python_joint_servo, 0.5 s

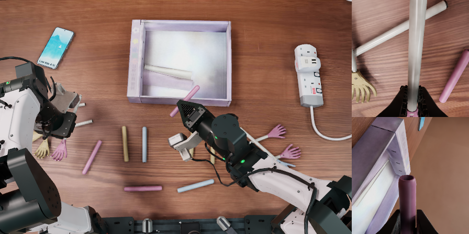R joints 41 83 27 38 0 -106, 311 13 144, 72 62 -32, 6 40 91, 12. L joints 17 98 68 -65 -1 32, 261 337 78, -10 -3 -99, -24 -97 6, 8. Camera 40 30 906, 30 0 -95, -2 -100 -1
right.servo_j([0.710, 1.455, 0.473, 0.668, -0.008, -1.850])
right.gripper.move(0.012)
left.servo_j([0.300, 1.718, 1.181, -1.132, -0.014, 0.562])
left.gripper.move(0.008)

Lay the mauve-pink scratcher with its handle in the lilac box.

right.servo_j([0.728, 1.443, 0.436, 0.673, 0.003, -1.833])
right.gripper.move(0.000)
left.servo_j([0.029, 1.488, 1.068, -1.343, 0.193, 0.624])
left.gripper.move(0.000)
